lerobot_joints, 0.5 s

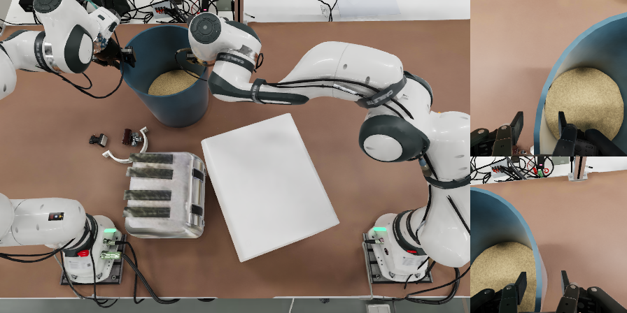R joints 42 46 19 -63 -39 124 72, 553 118 252, 46 8 -88, 1 -100 -9, 50. L joints 3 -6 -15 -136 -7 147 -12, 548 407 250, 27 -10 -96, 6 -99 12, 49. Camera -93 19 1047, 35 1 -94, 0 -100 -1
{"right_j1.pos": 42.3, "right_j2.pos": 45.9, "right_j3.pos": 18.7, "right_j4.pos": -63.1, "right_j5.pos": -39.2, "right_j6.pos": 123.7, "right_j7.pos": 71.9, "right_grip.pos": 56, "left_j1.pos": 2.6, "left_j2.pos": -5.7, "left_j3.pos": -14.5, "left_j4.pos": -135.6, "left_j5.pos": -6.7, "left_j6.pos": 146.7, "left_j7.pos": -11.6, "left_grip.pos": 55}

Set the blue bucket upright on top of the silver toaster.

{"right_j1.pos": 42.3, "right_j2.pos": 46.1, "right_j3.pos": 18.4, "right_j4.pos": -63.3, "right_j5.pos": -39.6, "right_j6.pos": 125.2, "right_j7.pos": 72.9, "right_grip.pos": 0, "left_j1.pos": 2.5, "left_j2.pos": -7.0, "left_j3.pos": -15.0, "left_j4.pos": -137.3, "left_j5.pos": -6.0, "left_j6.pos": 147.8, "left_j7.pos": -12.9, "left_grip.pos": 0}
